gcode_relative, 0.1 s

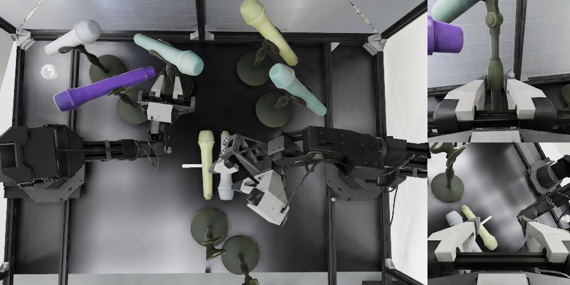R -22 -44 307, -29 66 -70, 53 72 45, 64. L 264 94 144, 99 -11 -3, -11 -99 -4, 24. Camera 4 -14 927, 8 -1 -100, 0 -100 1

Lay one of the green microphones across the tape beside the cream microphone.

T1 G91 G1 X11.3 Y-0.6 Z5.4 A0.5 B-0.6 C-0.1 S65.0
T2 G91 G1 X-13.3 Y-1.9 Z4.2 A0.1 B0.1 C-3.6 S0.0
